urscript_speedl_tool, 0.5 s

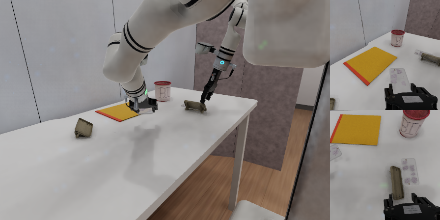R 173 222 805, -27 95 17, 55 0 83, 53. L -70 218 652, 4 61 79, 100 -3 -2, 54. Camera 287, 0 32 95, 100 0 0

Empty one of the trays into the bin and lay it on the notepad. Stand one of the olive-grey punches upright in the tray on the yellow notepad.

speedl(in_tool([-0.005, -0.006, 0.027, 0.00, -0.01, 0.00]), a=5) # right
rq_move(32) # right
speedl(in_tool([0.000, 0.000, 0.000, 0.00, 0.00, 0.00]), a=5) # left
rq_move(199) # left
